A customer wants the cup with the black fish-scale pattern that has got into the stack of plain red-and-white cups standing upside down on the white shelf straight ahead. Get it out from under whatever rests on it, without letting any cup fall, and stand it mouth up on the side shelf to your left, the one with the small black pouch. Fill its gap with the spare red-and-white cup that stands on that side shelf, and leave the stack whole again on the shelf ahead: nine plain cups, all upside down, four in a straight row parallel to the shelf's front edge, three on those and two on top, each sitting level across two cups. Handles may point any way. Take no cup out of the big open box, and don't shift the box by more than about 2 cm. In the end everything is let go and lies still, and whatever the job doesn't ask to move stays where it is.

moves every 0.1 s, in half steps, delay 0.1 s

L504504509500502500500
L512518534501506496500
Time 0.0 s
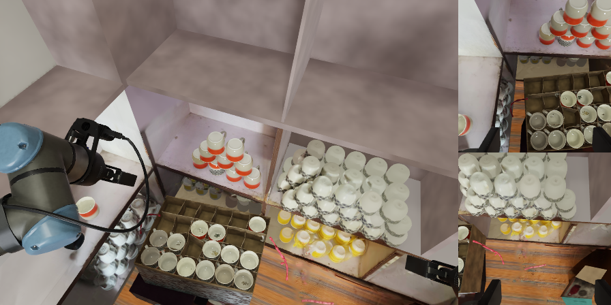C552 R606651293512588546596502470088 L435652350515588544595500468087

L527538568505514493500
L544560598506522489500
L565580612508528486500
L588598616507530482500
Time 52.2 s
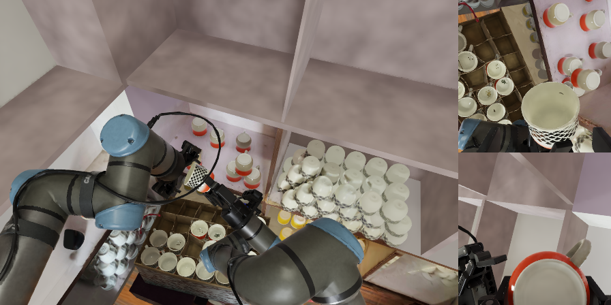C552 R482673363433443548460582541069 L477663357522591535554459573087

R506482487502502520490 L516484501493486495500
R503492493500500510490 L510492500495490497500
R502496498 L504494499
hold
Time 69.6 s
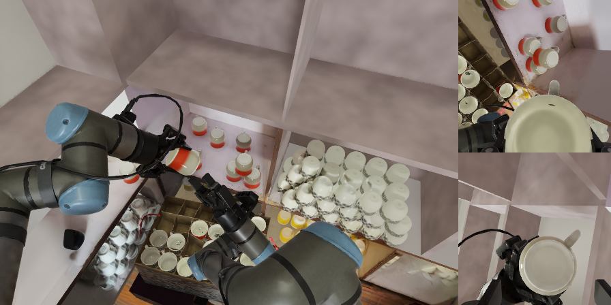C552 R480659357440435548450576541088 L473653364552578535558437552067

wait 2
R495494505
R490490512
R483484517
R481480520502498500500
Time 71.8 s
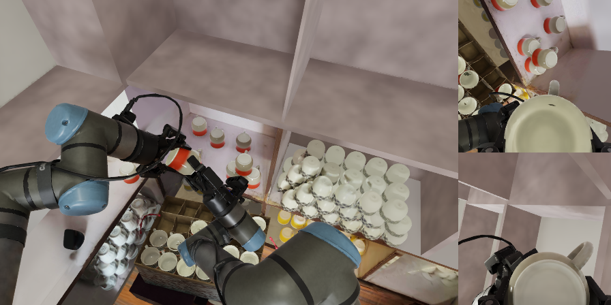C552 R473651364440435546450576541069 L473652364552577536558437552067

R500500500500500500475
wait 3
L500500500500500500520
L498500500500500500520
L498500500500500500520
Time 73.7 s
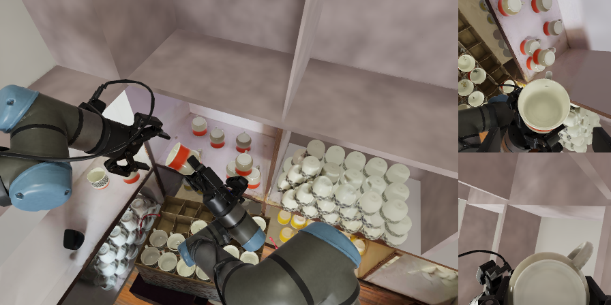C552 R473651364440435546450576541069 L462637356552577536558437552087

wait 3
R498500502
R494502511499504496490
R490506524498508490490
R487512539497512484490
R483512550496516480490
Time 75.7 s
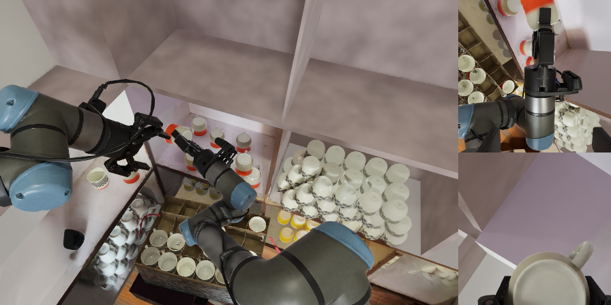C552 R461679409435502576543583535069 L462637357552577536558437552087

R518586556492502434490
R525588546490498435490
R529586537488494435490
R533586526489490437490
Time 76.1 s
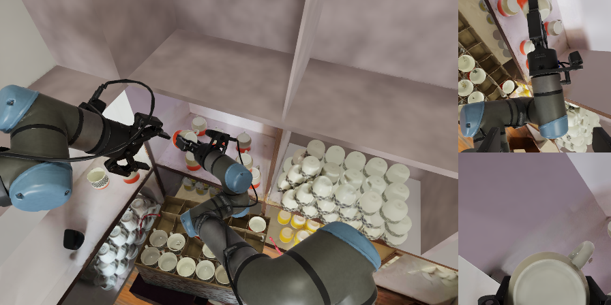C552 R464696419443533575574560530069 L462637357552577536558437552087

R538580518487486441490
R542578509488484443490
R545570502486482448490
R546566496485480450490
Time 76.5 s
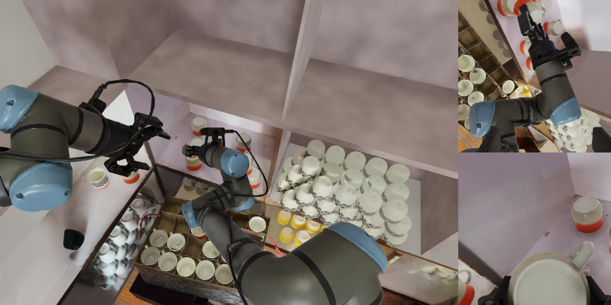C552 R471712422454559567589531534069 L462637357552577536558437552087

R547556491484480456490
R547550487485480460490
R544542484488480466490
R538534483488482470490
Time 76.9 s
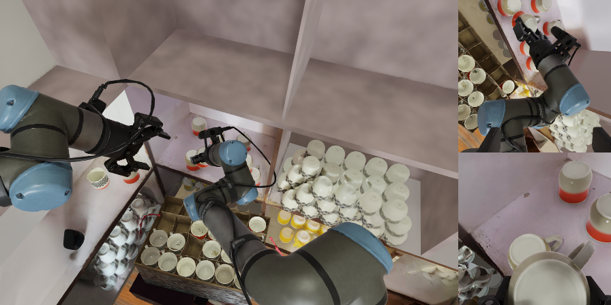C552 R479724420465576554589509544069 L462637357552577536558437552087

R534526484489484475490
R528518487491488481490
R523512490494490487490
R513504494497494492490
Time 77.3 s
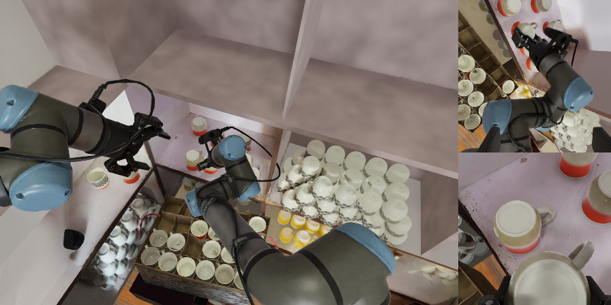C552 R485729417473585546585499552069 L462637357552577536558437552087

R506498499
R502494502
R502494502
R502498502
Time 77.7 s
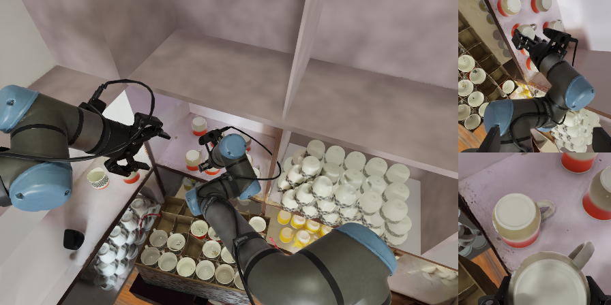C552 R486730416474586544584498554069 L462637357552577536558437552087

R502498502
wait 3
R500500502498500498490
R501502504493500497490
R501506506491500496490
R501514506489498496490
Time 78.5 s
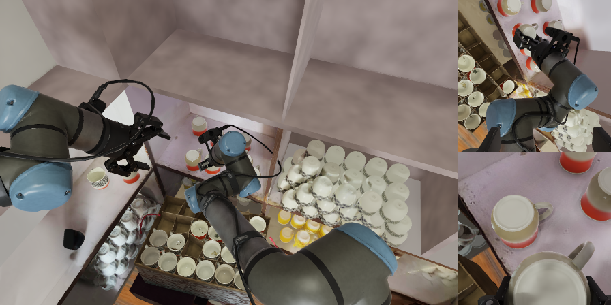C552 R486729417475587543584498554069 L462637357552577536558437552087

R499516506491498496490
R499516506489498496490
R501518506491500496490
R501518508489498496490
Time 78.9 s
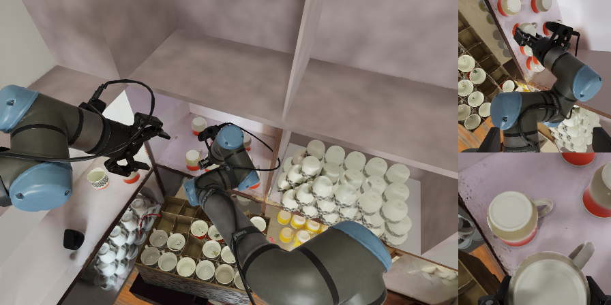C552 R486731418477590537584499555069 L462637357552577536558437552087

R506522511491498496490
R507522515491498496490
R509526517493500497490
R509524519
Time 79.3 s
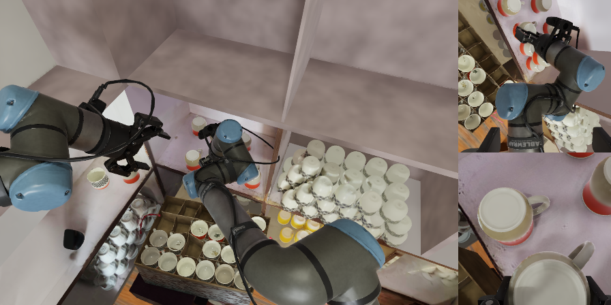C552 R487733420479592532583500555069 L462637357552577536558437552087

R511526518
R511526516498500498490
R508530513
R508530511
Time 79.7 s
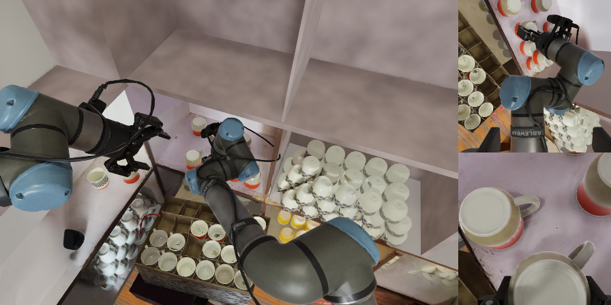C552 R489737424479593531583500555069 L462637357552577536558437552087

R505530507
R503524506
R500520502
R500516502
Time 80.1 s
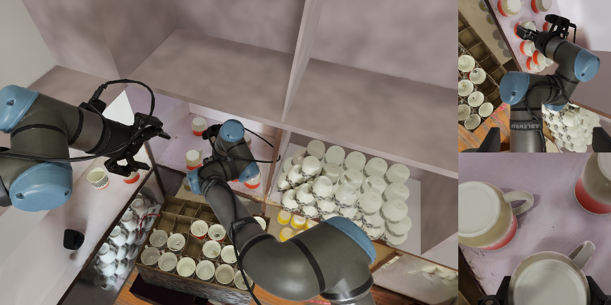C552 R490741425480593531583500555069 L462637357552577536558437552087

R500514500
R500514500
R500512498
R500514498
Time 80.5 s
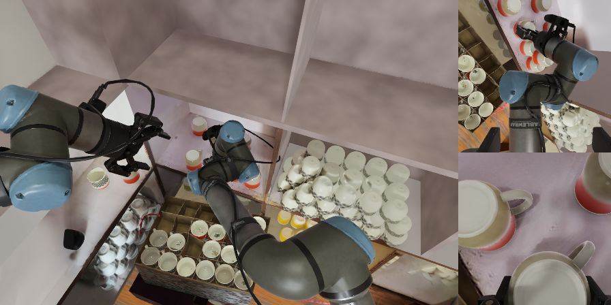C552 R490742426480593531583500555069 L462637357552577536558437552087

R500510498498500500519
R500508498498500500519
R500506498500500500519
R500506498500500498512
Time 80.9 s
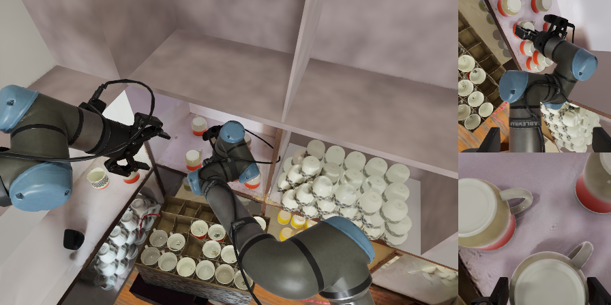C552 R490743425479593531583500555082 L462637357552577536558437552087

R501496496
R501484494
R503470491502502500500
R503456491504504499500
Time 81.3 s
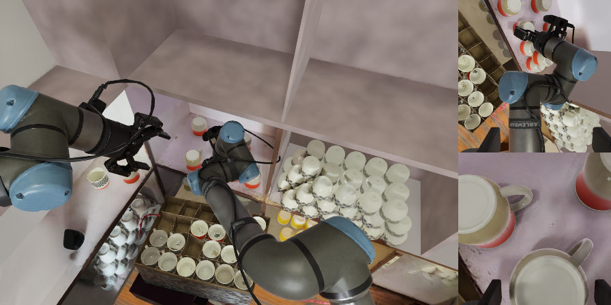C552 R490742425480593530583500555087 L462637357552577536558437552087

R497442492508514497500
R489436496511520494500
R484446499513524494500
R482460503513520494500
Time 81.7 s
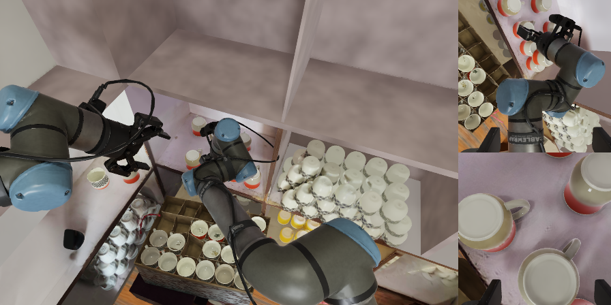C552 R490732424486592536588495547087 L462637357552577536558437552087

R488480502508512497500
R494488501504504497500
R500494500
R500494500
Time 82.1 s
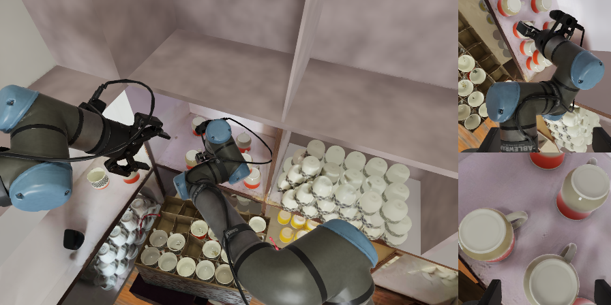C552 R488729424491591541591491541087 L462637357552577536558437552087

R498494500
R498494500
R498496500
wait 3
R474500505498506502500
R417500513497516509500
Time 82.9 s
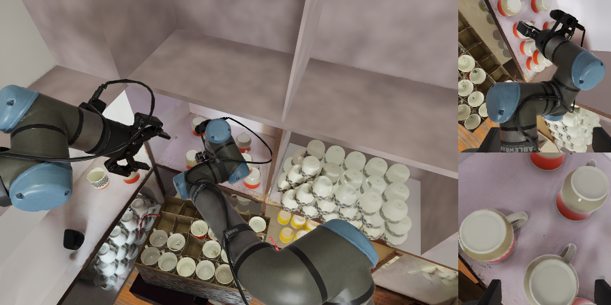C552 R487728424491591541591491541087 L462637357552577536558437552087

R366504514496526513500
R377510508494524511500
R435508502497514505500
R484510499
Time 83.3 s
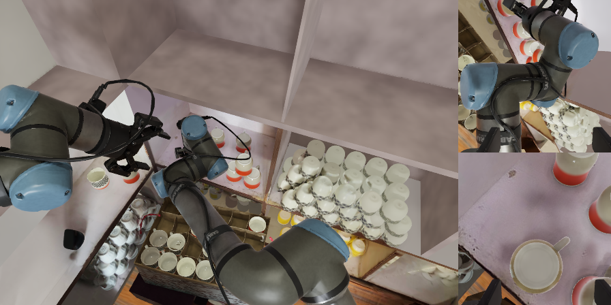C552 R468727426490591541596498528087 L462637357552577536558437552087

R502510498
R500504500
hold
hold
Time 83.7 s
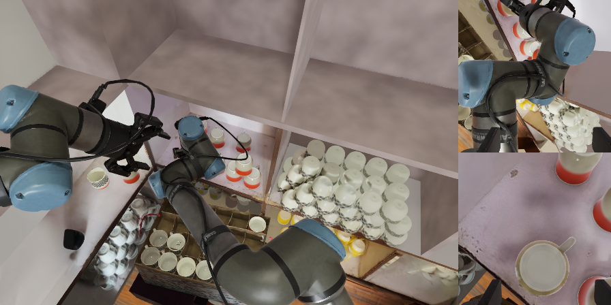C552 R467728426491591541596497528087 L462637357552577536558437552087

R502504500
R502504500
R500514502496498501500
R497524507494496501500
R496530509494494499500
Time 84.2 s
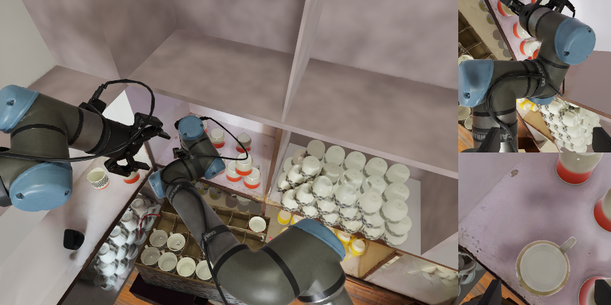C552 R467729426490591540596498528087 L462637357552577536558437552087

R497530509494494499500
R497528509496494499500
R498530511496496501500
R498530511496496501500
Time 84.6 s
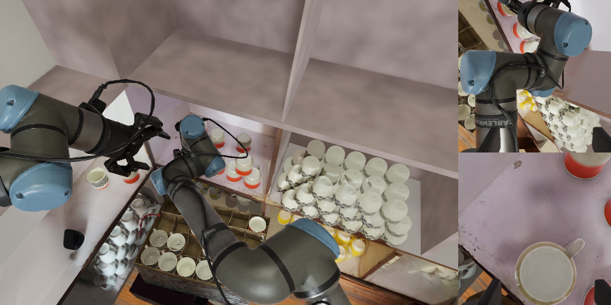C552 R466734428489593536595499532087 L462637357552577536558437552087

R498530511
R497530509
R497528509498498500500
R499518508
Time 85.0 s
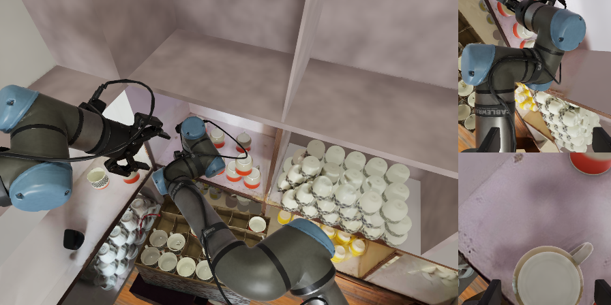C552 R465739429488593534594500533087 L462637357552577536558437552087

R499514506
R501514504
R499514504
R499510504
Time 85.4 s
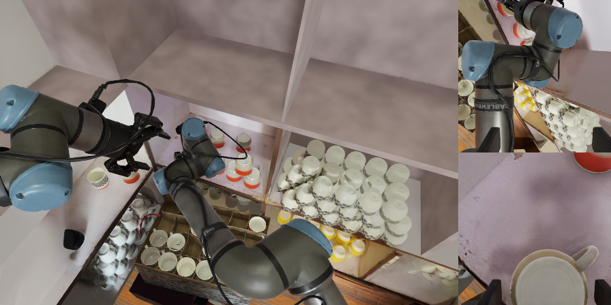C552 R465742430488593534594500534087 L462637357552577536558437552087

R501506504500500500460
R502506502500500500460
R502504502500500500460
R500502502500500500473
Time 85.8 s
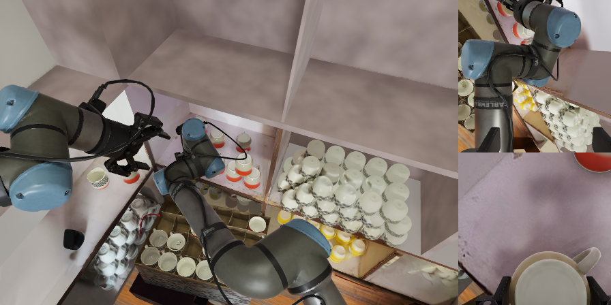C552 R465743431488593534594500534069 L462637357552577536558437552087

R502502500500500498476
R502502500500500498476
R502498500500498500476
R502492500
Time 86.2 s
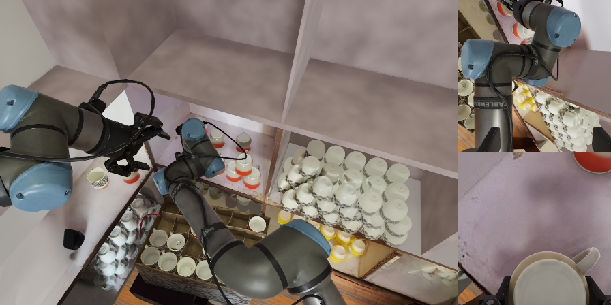C552 R465743431488593534594500534068 L462637357552577536558437552087

R506488501498492500490
R507484503500490500490
R507482507500486500490
R507486505500488500490
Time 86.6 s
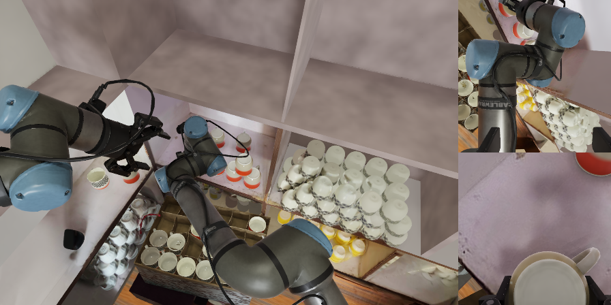C552 R466742431486594533592500538068 L462637357552577536558437552087

R507482507500488500490
R509492503500488500490
R507490505502488500490
R509492503500488500490
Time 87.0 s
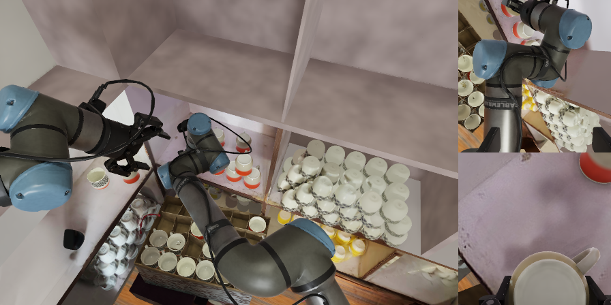C552 R467740432484594531589500545068 L462637357552577536558437552087

R507486505500488502490
R507486505500488502490
R507488505502488502490
R507490505502488500490
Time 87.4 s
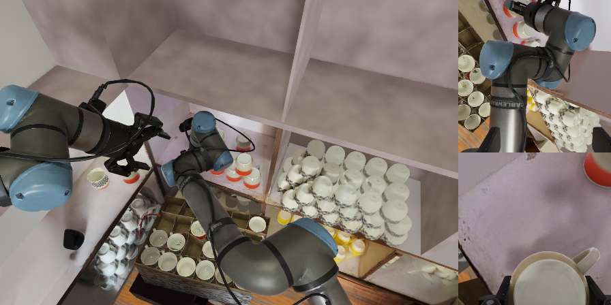C552 R469739432481594530585500552068 L462637357552577536558437552087

R505490503500494500490
R501490504
hold
hold
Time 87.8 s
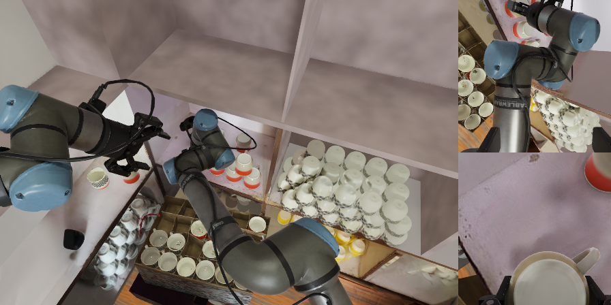C552 R469738433481594529583500555068 L462637357552577536558437552087

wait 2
R504504501
R509510503
R513516504
R511516504
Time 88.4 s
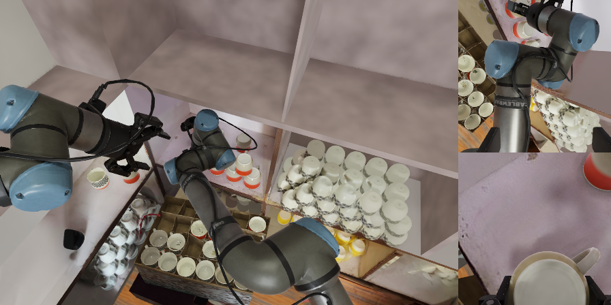C552 R470739433480594529583500555068 L462637357552577536558437552087

R509516503
R504514501
R502512500
R502510500
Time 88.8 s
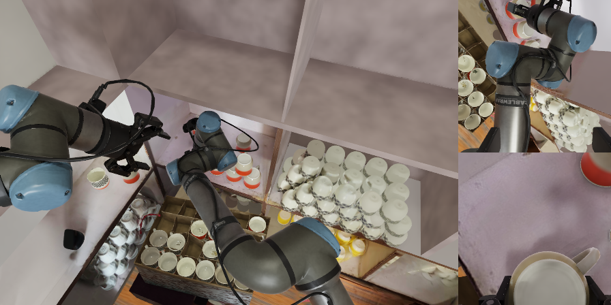C552 R472741434480594530583500555068 L462637357552577536558437552087

R500508500
R500508500
R500508500
R500504500
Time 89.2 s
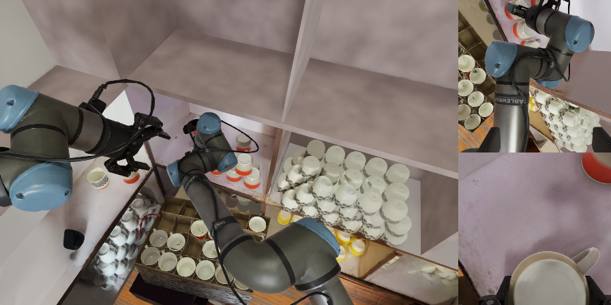C552 R472743434480594529583500555068 L462637357552577536558437552087

R500502500500498500520
R500502500500498500520
R500500500500500500520
R500500500500500500512
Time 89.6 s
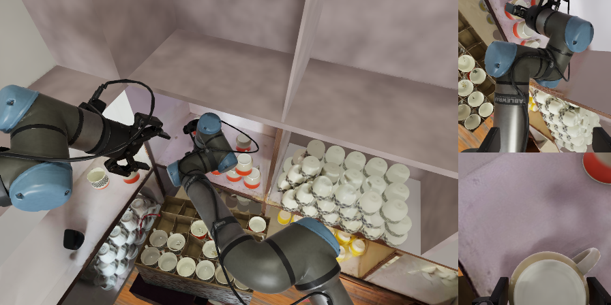C552 R472743434480594529583500556081 L462637357552577536558437552087

R502492498
R503484493
R505470485504502501500
R507458480507502503500
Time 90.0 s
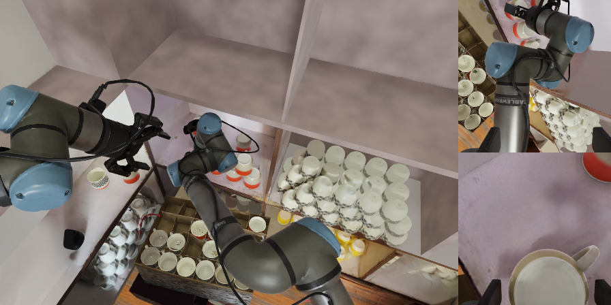C552 R472742433480594529583500556088 L462637357552577536558437552087

R506442466511506504500
R507430458513506504500
R509414437520512507500
R509406427526514508500
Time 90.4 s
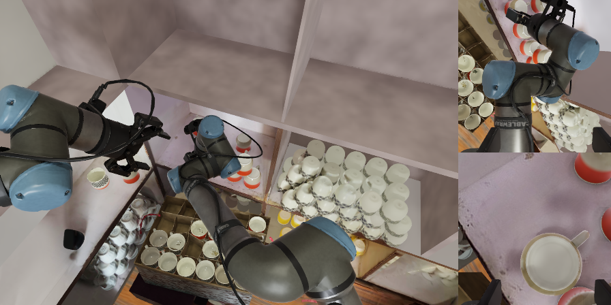C552 R474733426480591536585498552088 L462637357552577536558437552087

R509406413530516511500
R509406413530516511500
R507422428526514509500
R504438442521512506500
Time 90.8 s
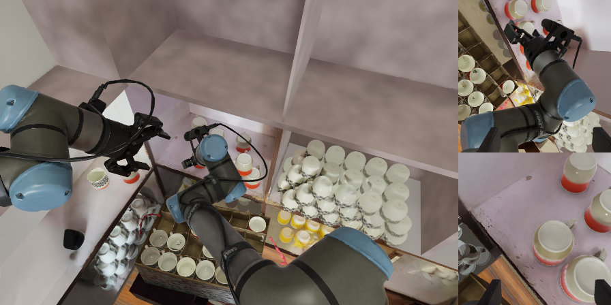C552 R476717412479582554590495543088 L462637357552577536558437552087

R501468471511506502500
R500484488
R498494500
hold
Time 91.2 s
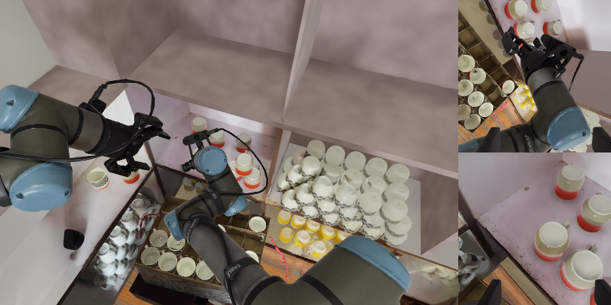C552 R476711406480578560592494539088 L462637357552577536558437552087

hold
R505492495
R523472480502500502500
R547448455503502504500
R573424430503502506500
R591412408503502506500
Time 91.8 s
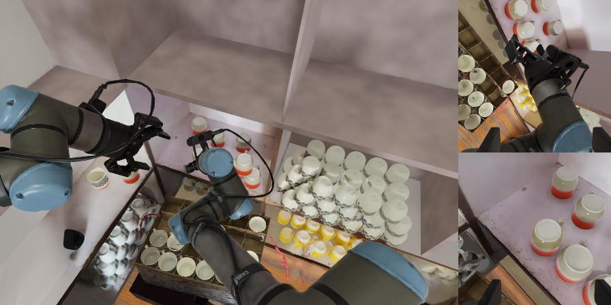C552 R482706401479577561592494539088 L462637357552577536558437552087

R607408387505502505500
R621414370505504505500
R630424356505504505500
R631440350503504506500
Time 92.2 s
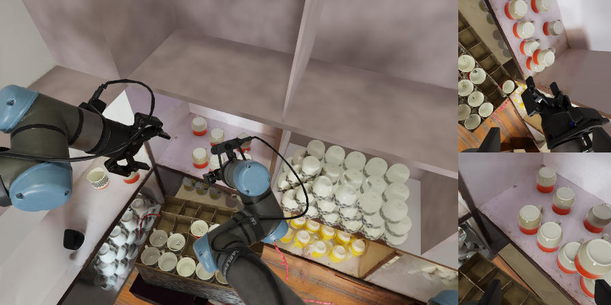C552 R502690380478575563593496537088 L462637357552577536558437552087

R627460347505504505500
R616478355505504505500
R604492367505502505500
R585502389503502506500
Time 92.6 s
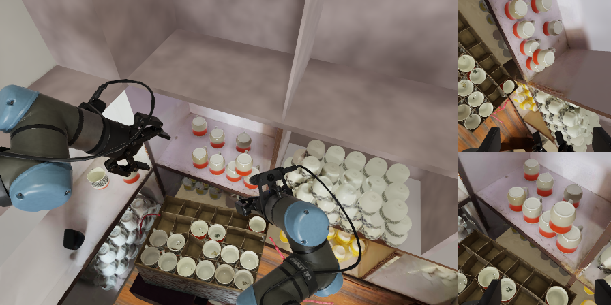C552 R524683353477572565594498535088 L462637357552577536558437552087

R564508415
R537508448
R516502479
R505500495
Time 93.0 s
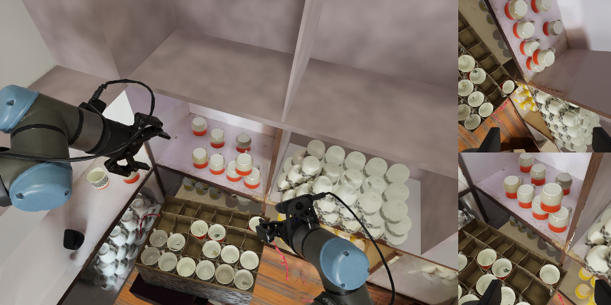C552 R535684339476571566594500534088 L462637357552577536558437552087

hold
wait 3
L499506506500504502500
L501528526505512505500
L505560552512524510500
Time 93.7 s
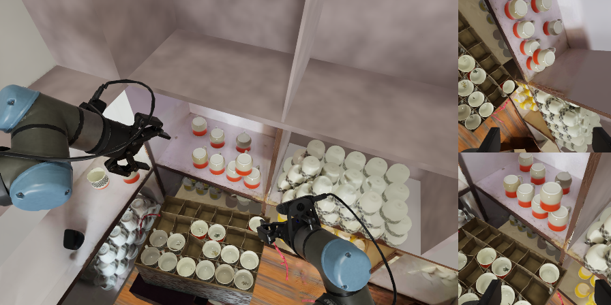C552 R535684338476571566594500534088 L462638357553577535559437551087

L512596575517536515500
L522624585522544518500
L534648587524552522500
L547664577526556522500
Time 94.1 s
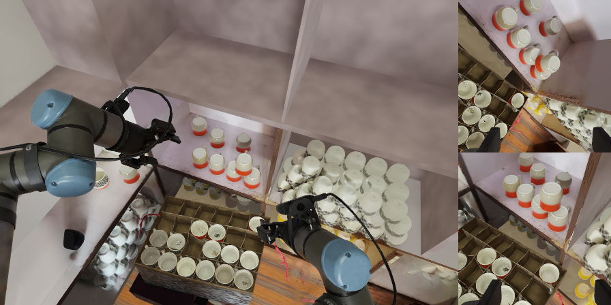C552 R535684338476571566594500534088 L465656371553579532574439528087

L559672565526558522500
L563670545526554520500
L564658529526550518500
L557636512521544514500
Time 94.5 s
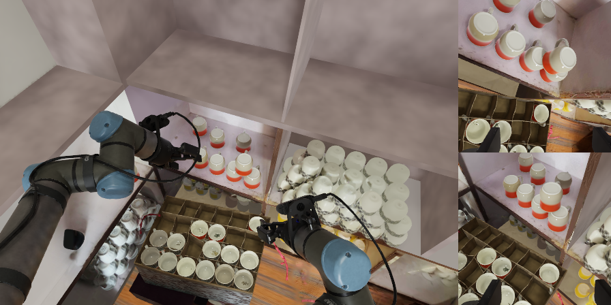C552 R535684338476571566594500534088 L475686382553581527585448490087

L545606504516534511500
L528566499509522506500
L512530500505510503500
L502508500
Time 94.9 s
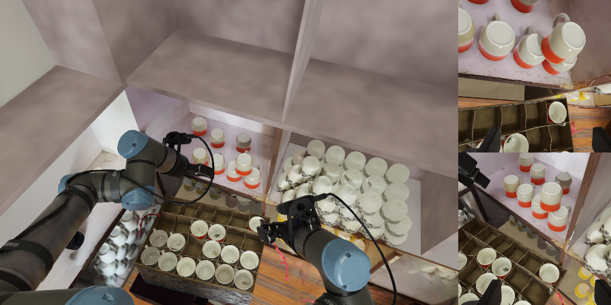C552 R535684338476571566594500534088 L483704383553582524584456468087

hold
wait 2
L502500512502502500500
L510502543508510501500
L522504587519522503500
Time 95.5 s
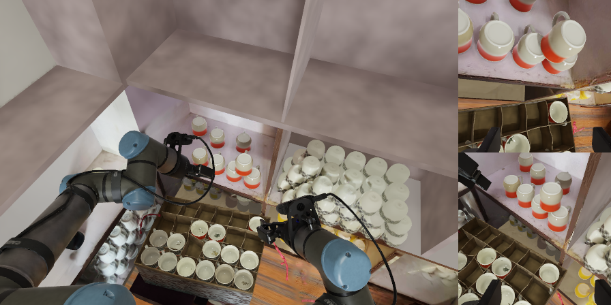C552 R535684338476571566594500534088 L483704384553581524583456466087

L535512628527532505500
L546526654532540508500
L557544668536544510500
L568560671538548509500
